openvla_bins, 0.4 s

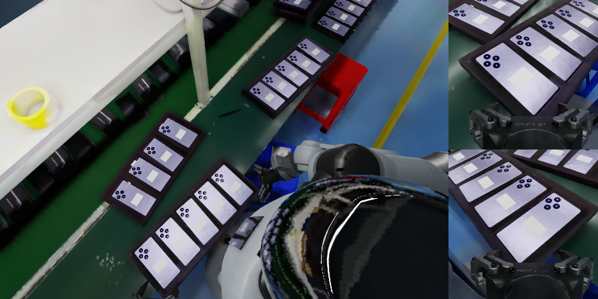R 85 153 937, -62 43 66, -11 -87 47, 102. L -206 442 813, 8 -28 96, 100 -2 -9, 102. Camera 971, 0 -39 -92

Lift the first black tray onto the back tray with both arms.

125 123 125 128 127 128 255 126 123 125 128 128 128 255
